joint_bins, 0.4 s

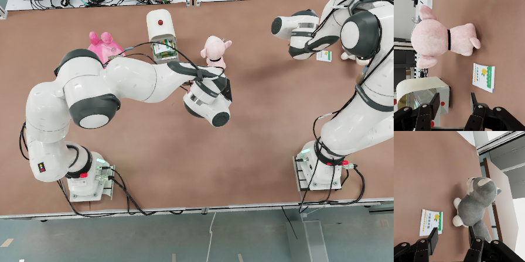R joints 10 22 0 -125 -73 118 68, 561 -621 140, 20 -83 -52, -14 -55 82, 52. L joints -72 32 -1 -109 73 118 -48, 362 -16 134, 82 15 -56, -53 -17 -83, 52. Camera -276 21 1161, 35 0 -94, -4 -100 -2

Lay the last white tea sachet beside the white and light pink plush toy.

128 128 128 128 128 128 128 149 124 129 132 129 126 128 130 150
